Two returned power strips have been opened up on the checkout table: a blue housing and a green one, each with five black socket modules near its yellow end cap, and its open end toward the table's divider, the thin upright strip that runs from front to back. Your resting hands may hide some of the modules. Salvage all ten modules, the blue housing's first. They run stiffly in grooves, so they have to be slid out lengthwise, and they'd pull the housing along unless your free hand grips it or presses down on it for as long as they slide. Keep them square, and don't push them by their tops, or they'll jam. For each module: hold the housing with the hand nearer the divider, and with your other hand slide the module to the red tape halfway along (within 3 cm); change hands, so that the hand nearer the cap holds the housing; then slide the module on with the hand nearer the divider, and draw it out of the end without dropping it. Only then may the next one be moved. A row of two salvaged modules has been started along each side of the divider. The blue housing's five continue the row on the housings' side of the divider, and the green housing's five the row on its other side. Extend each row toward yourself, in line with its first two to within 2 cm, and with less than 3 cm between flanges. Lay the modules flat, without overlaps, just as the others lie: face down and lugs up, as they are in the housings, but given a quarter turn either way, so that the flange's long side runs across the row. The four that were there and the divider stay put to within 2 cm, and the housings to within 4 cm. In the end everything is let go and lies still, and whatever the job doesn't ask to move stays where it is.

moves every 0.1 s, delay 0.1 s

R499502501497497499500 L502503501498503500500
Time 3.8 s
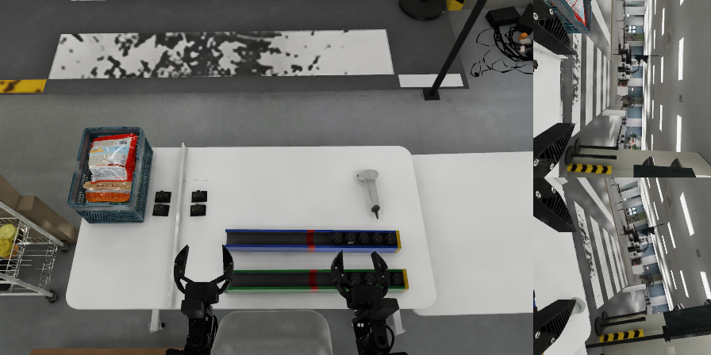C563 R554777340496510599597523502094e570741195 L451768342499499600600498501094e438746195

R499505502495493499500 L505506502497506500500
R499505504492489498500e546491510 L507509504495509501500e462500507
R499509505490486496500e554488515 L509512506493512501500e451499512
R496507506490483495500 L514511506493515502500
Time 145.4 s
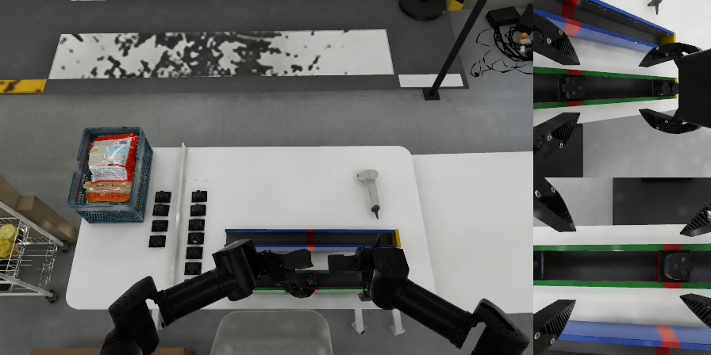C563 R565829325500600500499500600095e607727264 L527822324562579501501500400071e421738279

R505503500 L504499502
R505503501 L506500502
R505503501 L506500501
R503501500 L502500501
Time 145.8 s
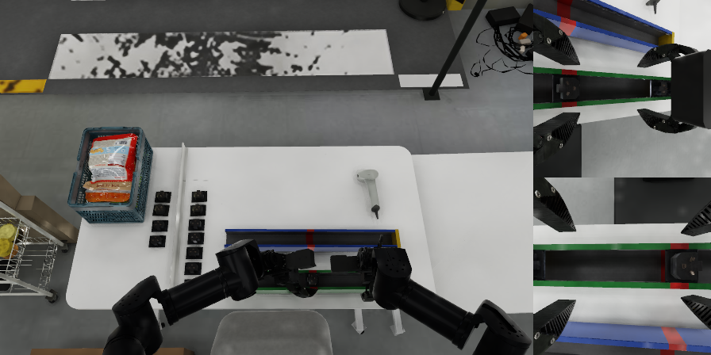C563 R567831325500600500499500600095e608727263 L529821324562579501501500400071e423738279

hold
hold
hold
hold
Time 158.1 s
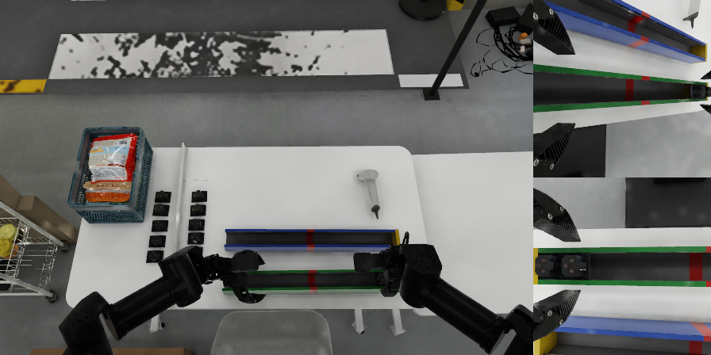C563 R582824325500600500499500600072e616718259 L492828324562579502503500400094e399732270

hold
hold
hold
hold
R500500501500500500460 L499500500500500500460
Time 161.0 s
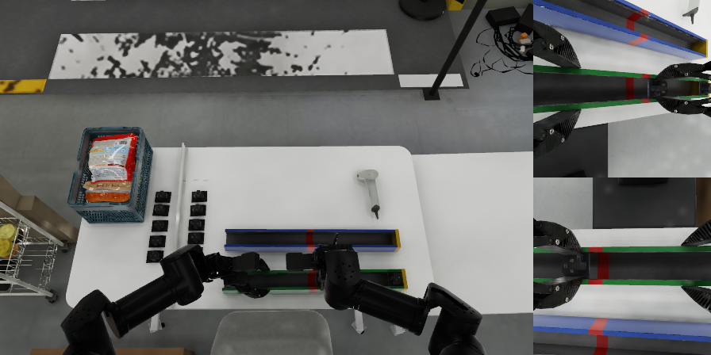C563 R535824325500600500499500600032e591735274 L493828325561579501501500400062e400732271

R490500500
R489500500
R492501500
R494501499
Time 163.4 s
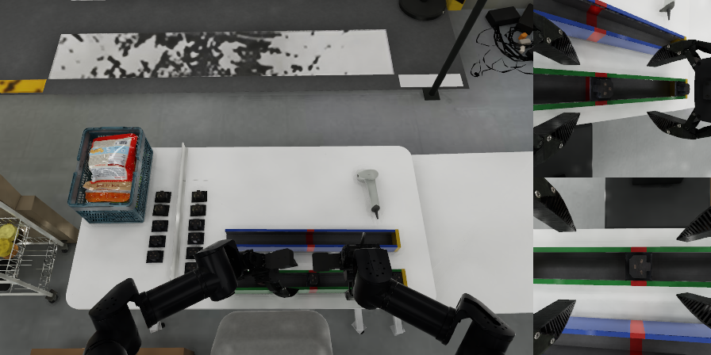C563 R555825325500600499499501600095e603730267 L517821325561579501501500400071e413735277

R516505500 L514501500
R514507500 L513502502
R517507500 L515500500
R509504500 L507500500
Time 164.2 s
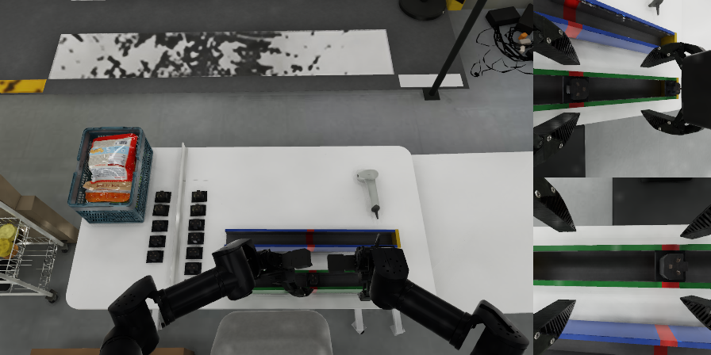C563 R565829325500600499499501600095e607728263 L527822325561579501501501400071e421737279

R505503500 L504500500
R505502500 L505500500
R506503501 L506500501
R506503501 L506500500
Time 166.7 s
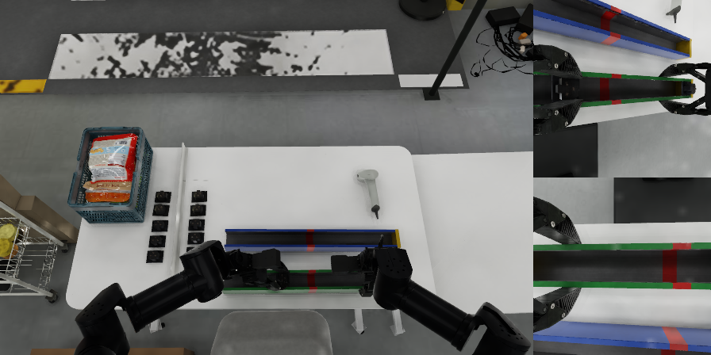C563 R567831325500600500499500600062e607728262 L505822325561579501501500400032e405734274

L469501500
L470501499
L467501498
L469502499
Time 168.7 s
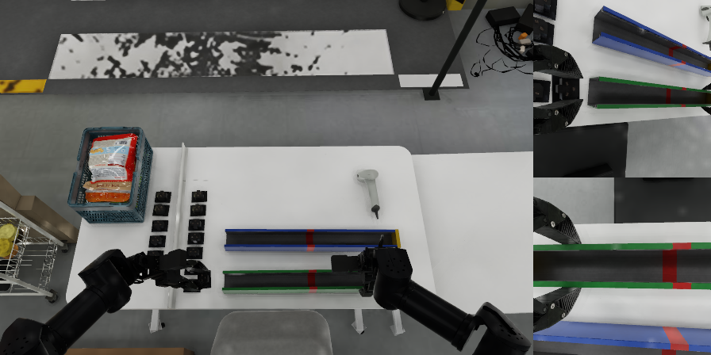C563 R567831325500600500499500600062e607728262 L443820326561579507511501401032e379717256

L474493503499481500490
L475494503500482500490
L474497502500482500490
L474499502499482500490
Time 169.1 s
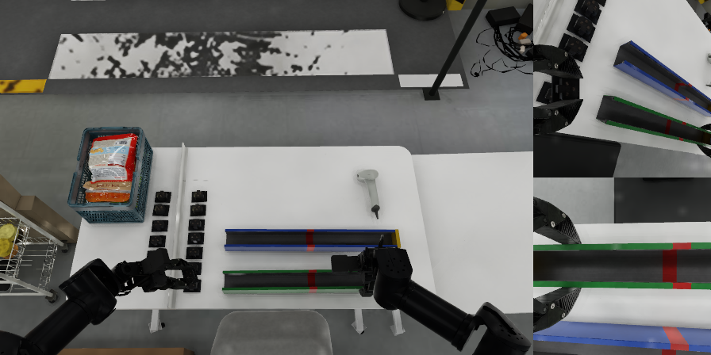C563 R567831325500600500499500600062e607728262 L432817329557579524538501408032e374711249

L473501502499482500490
L473500503500482500490
L472501503500482501490
L473501503499482501490
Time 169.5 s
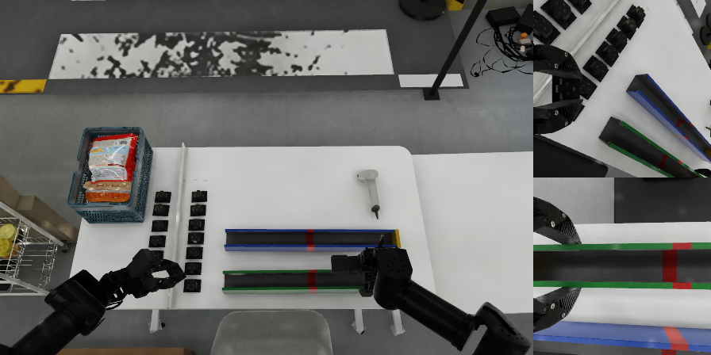C563 R567831325500600500499500600062e607728262 L421817331548579539562501422032e371706245

L474500503499482500490
L473500503500482500490
L473500503500482500490
L474500503500482500490
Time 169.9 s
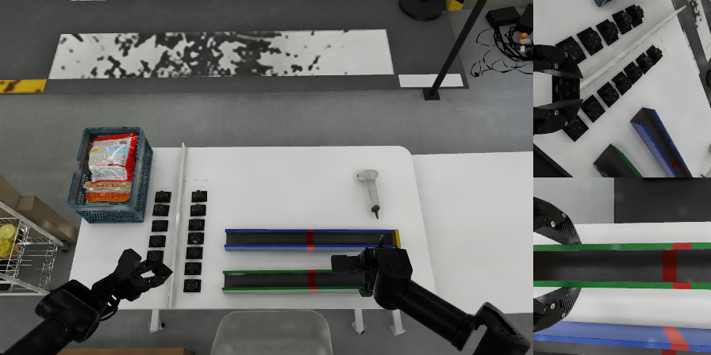C563 R567831325500600500499500600062e607728262 L409817333535579550581500442032e369703242

L475502504500482500490
L476506504500482500490
L482515504500481500490e504515495
L490522504500482500490e508524497
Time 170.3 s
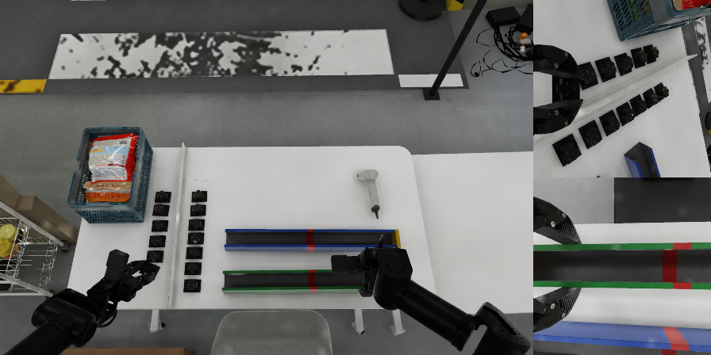C563 R567831325500600500499500600062e607728262 L399819336520579558594501466032e369703241

L499516500499490499490
L499514501500491499490
L498514503501487500490
L502517499500488499490
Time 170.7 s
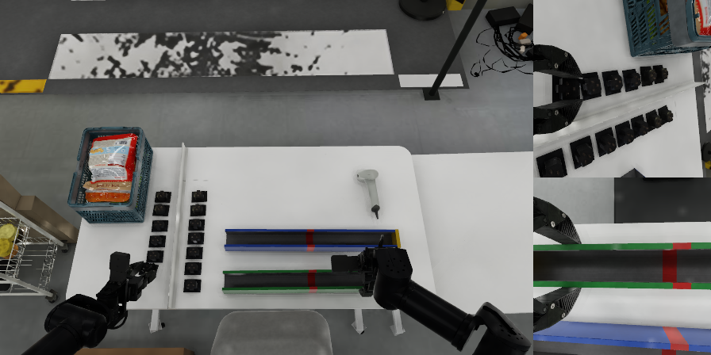C563 R567831325500600500499500600062e607728262 L397826337509579561599501485032e372710240

L502509500500494499490
L499506501500496500490
L499507502500495500490
L501508501500494500490
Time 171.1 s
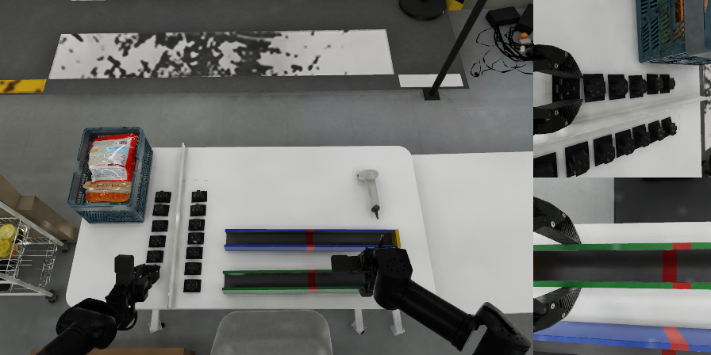C563 R567831325500600500499500600062e607728262 L397830337503579561600501495032e374715240

L501507501500495500490
L501504501500497499490
L500504501
L499506502
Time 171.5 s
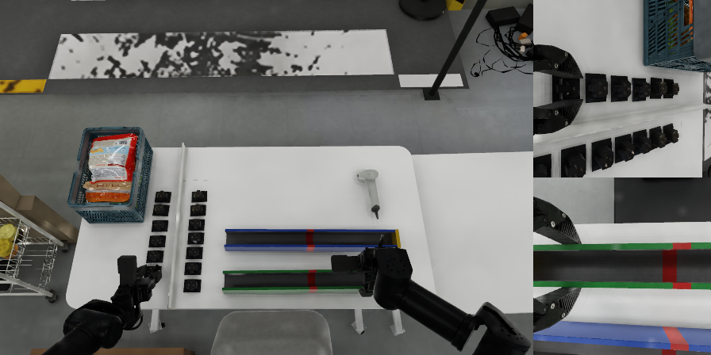C563 R567831325500600500499500600062e607728262 L397833337499579561600500501032e376718240

L500506501
L500502501
hold
hold
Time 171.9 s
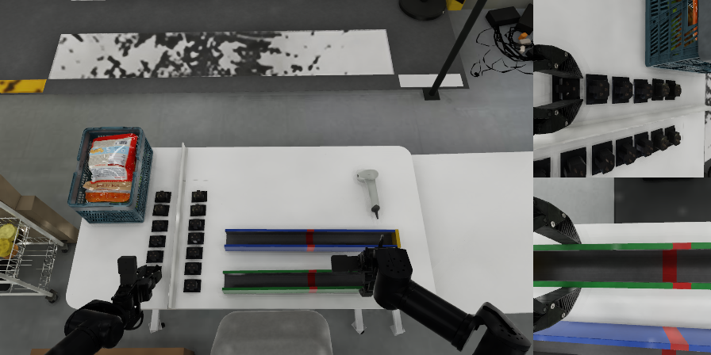C563 R567831325500600500499500600062e607728262 L397834337499579561600500501032e376719241

hold
R500500500500500500514 L501500500500500500540
R500499500500500500511 L501500500500500500540
R509494500500500500509 L501489500500500500540
R517489500500500500505 L501479500500500500540
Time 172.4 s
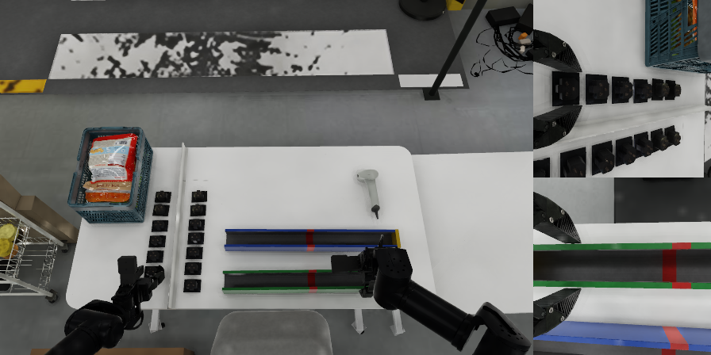C563 R568830325500600500499500600070e608727262 L397834337499579561600500501058e376718241

R528487500 L507472500500504500529
R532488499 L516471498500507500519
R534490500 L519473498500508500510
R528494500 L526484498500509500500
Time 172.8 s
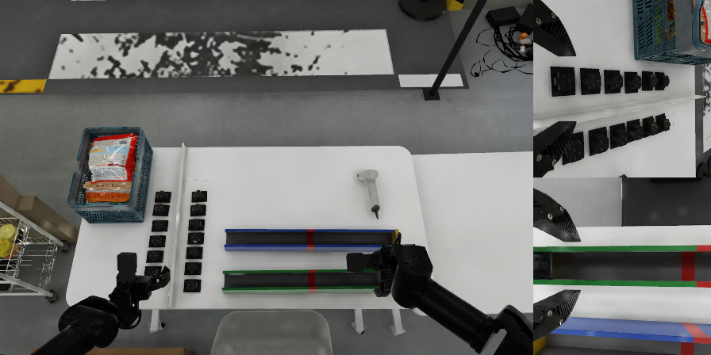C563 R579826325500600500499500600072e614721259 L401823337503579561600500495092e372712240

R525498499 L533494497501511500500
R525499499 L538499495500513500500
R516500499 L524501495499508500500
R511500500 L523500498500507500500
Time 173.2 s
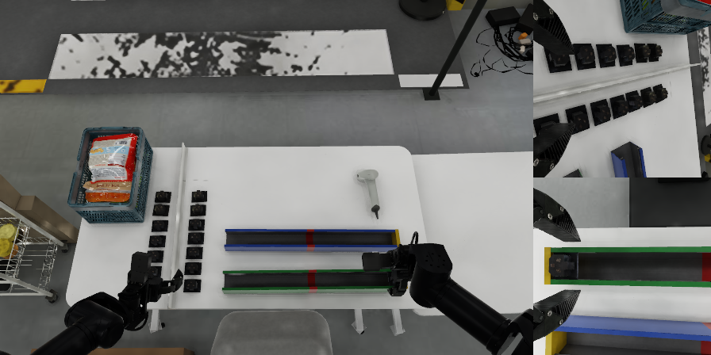C563 R588824325500600500499500600072e618716257 L413820335512579560598501480094e372711240

R508500499 L530501496500511500500
R512499500 L539500494499513499500
R507500500 L523500497500507500500
R503501499 L524500498500507500500
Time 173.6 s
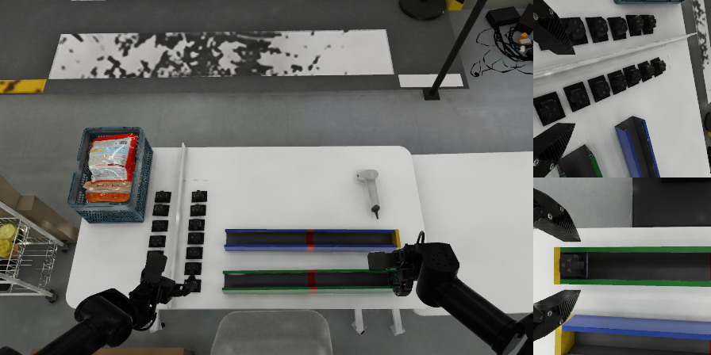C563 R592824325500600500499500600072e619715257 L425821334520579558594501466094e373713242

L531501495500511500500
L539499495500512499500
L523500496499507500500
L523500497500508500500
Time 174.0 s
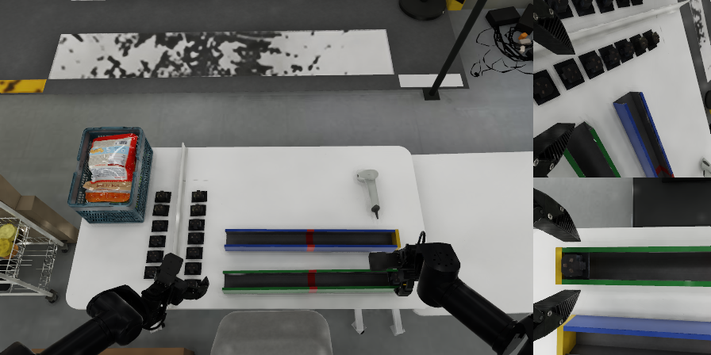C563 R592824325500600500499500600072e619715257 L437821332528579555589500454094e375716244

L530500497500511500500e507512503
L538500494499512499500e509515505
L523499498500507500500
L522499498500508500500
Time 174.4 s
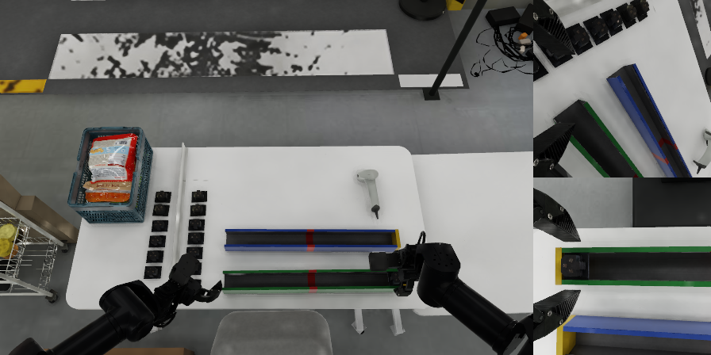C563 R592824325500600500499500600072e619715257 L449821331536579550581500441094e378720246

L530500496500511500500
L536500496500512500500
L536500495500513500500
L536500495500515500500
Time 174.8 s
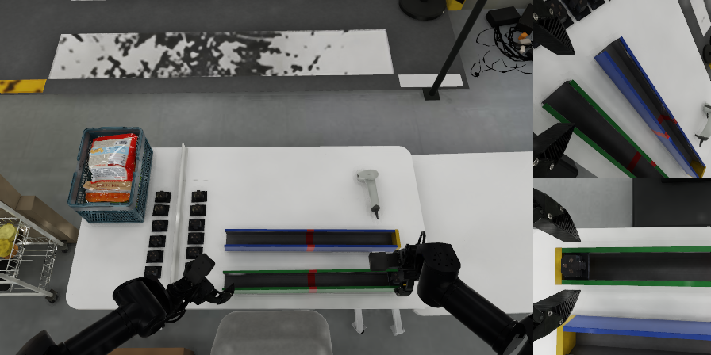C563 R592824325500600500499500600072e619715257 L461821329543579544571501429094e381724249

L528500496500512500500
L527502497500513500500
L531505496499516500500
L521503498499510500500
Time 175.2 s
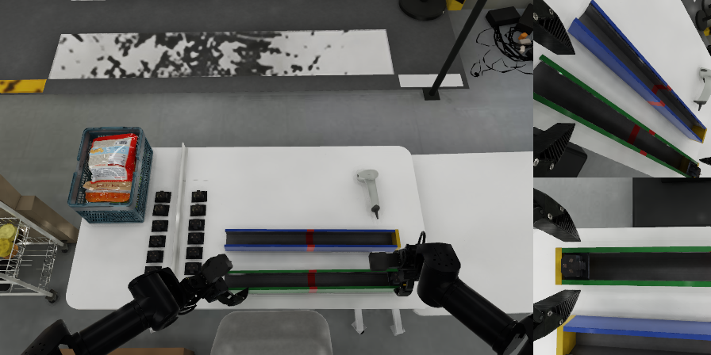C563 R592824325500600500499500600072e619715257 L475821327552579534554500416094e385727255

L517506499500511501500
L519510497500515501500
L517506498500510500500
L511507499500509501500
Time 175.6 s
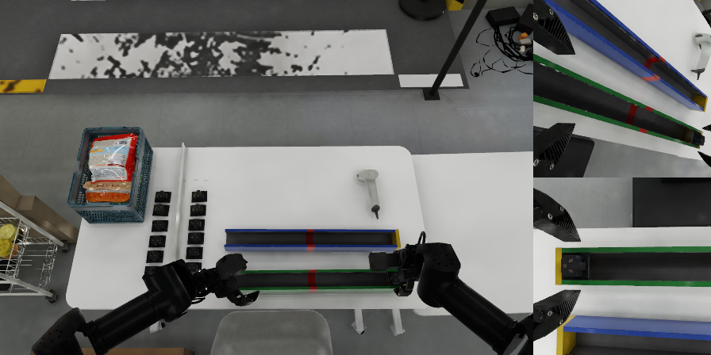C563 R592824325500600500499500600072e619715257 L483823326557579524538500408094e390729261

L512508498500512500500
L512507499500512500500
L503505500500506501500
L504504500500506500500e506504503
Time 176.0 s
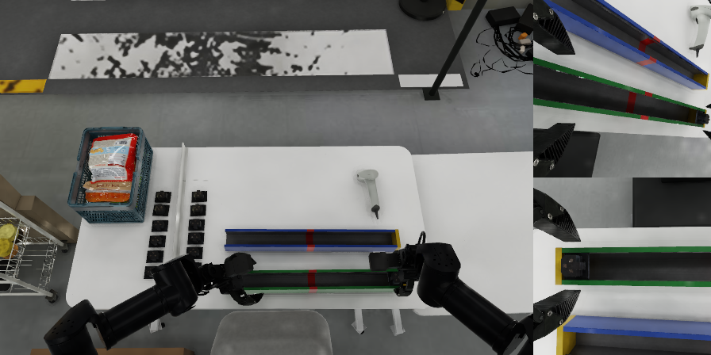C563 R592824325500600500499500600072e619715257 L488826325560579515524500403094e394731265

L505505499500508500500e508504505
L506504500500508500500
L505504500500508501500
L505504500500509500500
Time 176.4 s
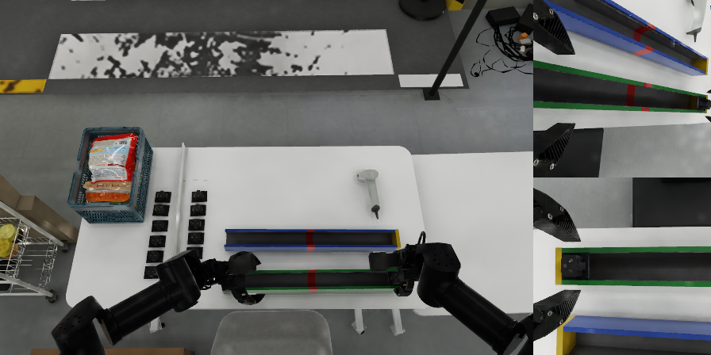C563 R592824325500600500499500600072e619715257 L491827325561579508512500401094e397731268

L505504500500510500500
L502504501500506501500
L501502501
hold
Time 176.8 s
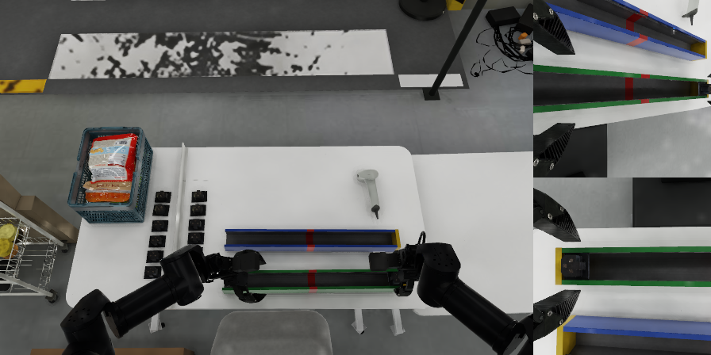C563 R592824325500600500499500600072e619715257 L493828325562579501501500400094e400732271

hold
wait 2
R501500501500500500460 L499500500500500500460
R501500501500500500460 L499500501500500500460
R501499501500500500460 L498500501500500500460
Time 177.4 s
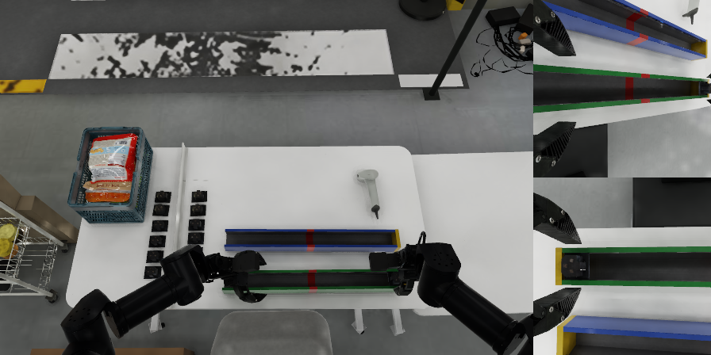C563 R592824325500600500499500600058e619715257 L493828325561579501501500400085e400732271

R500499501500500500460 L499500501500500500460
R500499501500500500464 L499500500500500500460
R500500501500500500469 L499500500500500500460
R489500501500500500469 L499500500500500500460
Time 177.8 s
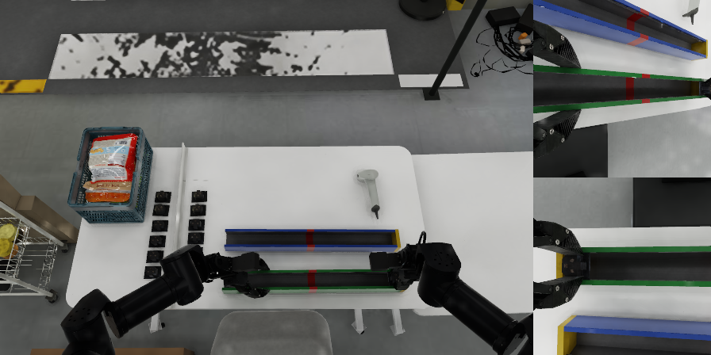C563 R592824325500600500499500600032e619715257 L492828325561579501501500400062e400732271

R479499500500500500469
R466499500
R463500500
R469500500
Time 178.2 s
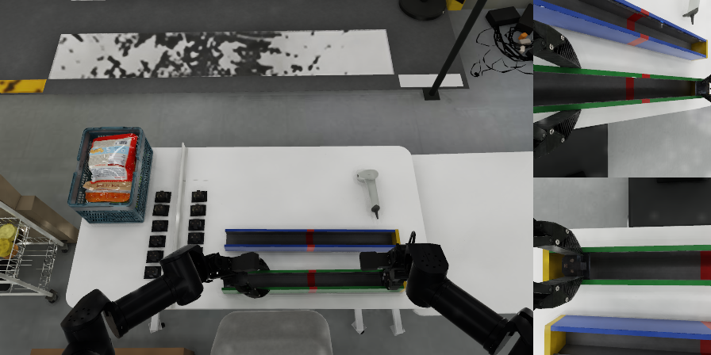C563 R584824325501600500500500600032e616718258 L492828325561579501501500400062e400732271

R470499500
R467499500
R468499500
R469500500
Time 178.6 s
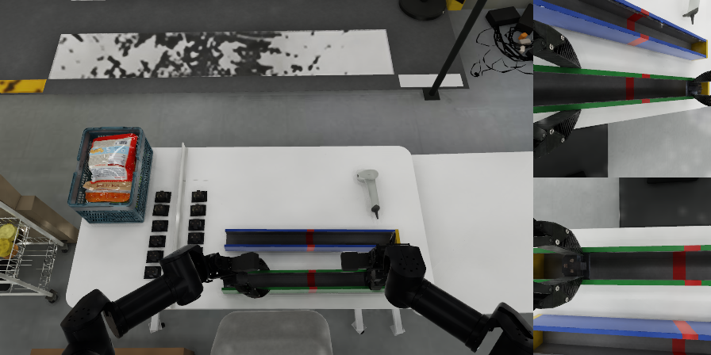C563 R572824325500600500500500600032e612723261 L492828325561579501501500400062e400732271

R467499501
R469499500
R470499500
R467500501
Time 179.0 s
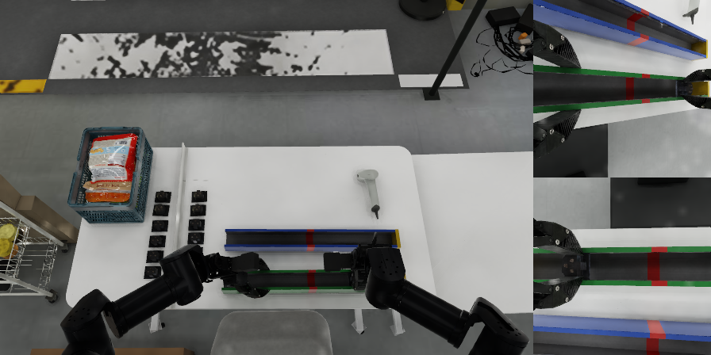C563 R560824325500600500500500600032e606728265 L492828325561579501501500400062e400732271

R469500500
R472500500
R469499501
R471499500
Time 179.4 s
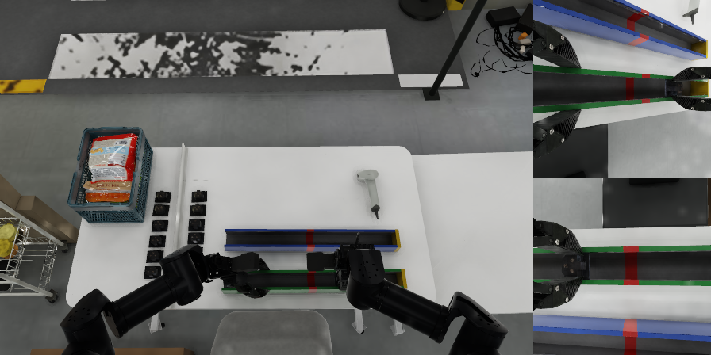C563 R548824325500600500500500600032e599732269 L492828325561579501501500400062e400732271

R475500501
R477500501
R476500500
R486500500
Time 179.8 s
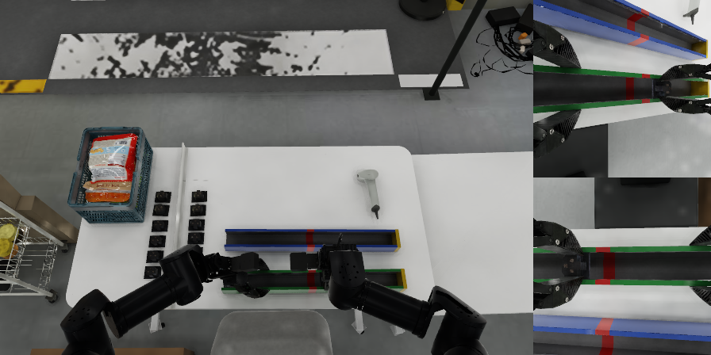C563 R537824325500600500500500600032e592735272 L492828325561579501501500400062e400732271

R489500500
R490500501
R488500500
R491500500
